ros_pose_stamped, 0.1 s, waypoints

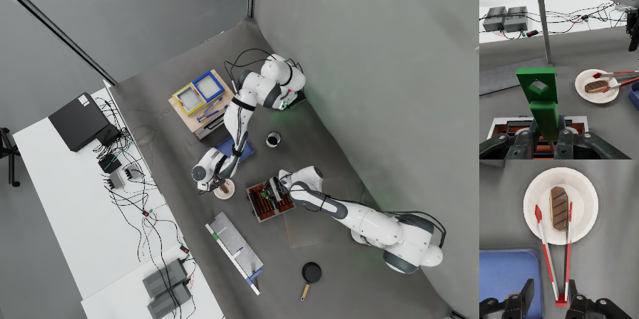R 633 -260 131, -9 -4 -100, 99 8 -9, 42. L 440 -3 207, 74 -9 -66, -14 -99 -2, 20. Camera 563 -58 1479, -8 -15 -99, -86 50 0
right_pose: {position: {x: 0.6331, y: -0.2597, z: 0.1308}, orientation: {x: -0.676, y: -0.735, z: 0.046, w: 0.017}}
right_gripper: {position: 0.0415}
left_pose: {position: {x: 0.4397, y: -0.0032, z: 0.2074}, orientation: {x: 0.910, y: -0.066, z: 0.410, w: 0.019}}
left_gripper: {position: 0.0201}

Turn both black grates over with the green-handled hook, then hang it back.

right_pose: {position: {x: 0.6322, y: -0.2577, z: 0.1420}, orientation: {x: -0.675, y: -0.736, z: 0.053, w: 0.023}}
right_gripper: {position: 0.0418}
left_pose: {position: {x: 0.4450, y: -0.0085, z: 0.2088}, orientation: {x: 0.907, y: -0.068, z: 0.415, w: 0.016}}
left_gripper: {position: 0.0000}
